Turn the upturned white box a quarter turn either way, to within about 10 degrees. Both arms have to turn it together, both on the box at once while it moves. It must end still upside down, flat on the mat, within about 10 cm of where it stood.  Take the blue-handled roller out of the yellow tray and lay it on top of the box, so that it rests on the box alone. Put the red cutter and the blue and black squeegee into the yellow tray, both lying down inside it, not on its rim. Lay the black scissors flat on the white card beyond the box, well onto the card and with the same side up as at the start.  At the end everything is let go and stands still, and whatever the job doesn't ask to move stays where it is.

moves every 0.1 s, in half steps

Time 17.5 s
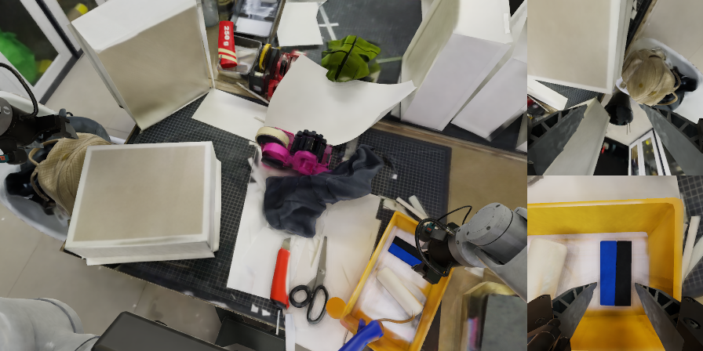C564 R590693290488599509559500581056e598579225 L386654349511594532403517484083e365591251

hold
R502472499
R503444497
R489428485501486504500
R473426469501472510500
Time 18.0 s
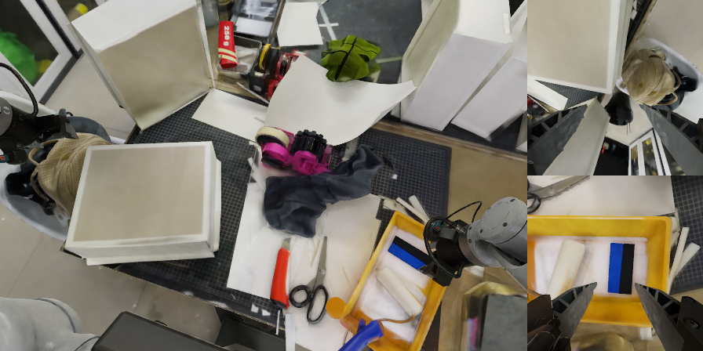C564 R589683287486599506552502586056e599576219 L386654349511594532403517484083e365591251

R456442456502458518500
R445458449503450522500
R440468440501448523500
R437468439503446522500
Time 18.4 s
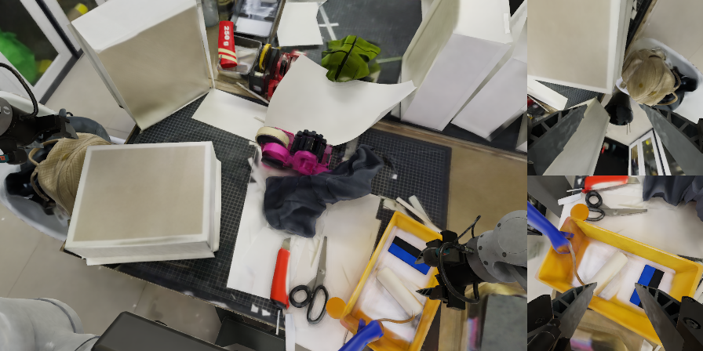C564 R578674275470595498515507599056e599578208 L386654349511594532403517484083e365591251

R431466433503446522500
R422464425501448523500
R428472436501448523500
R437482450504446524500
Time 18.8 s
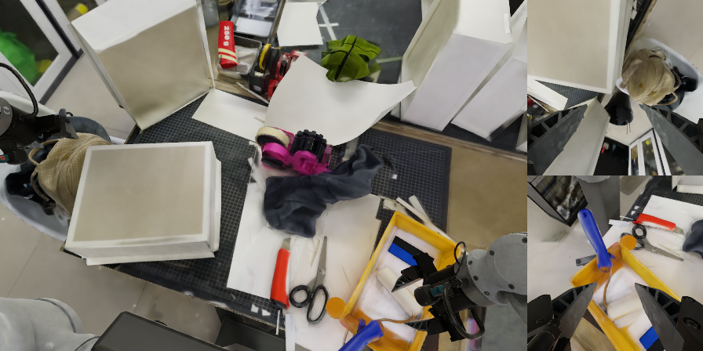C564 R563668261459590484474505596056e599584200 L386654349511594532403517484083e365591251

R452498453501446523500
R458512457498448520500
R469524466498466511500
R475530470497484505500
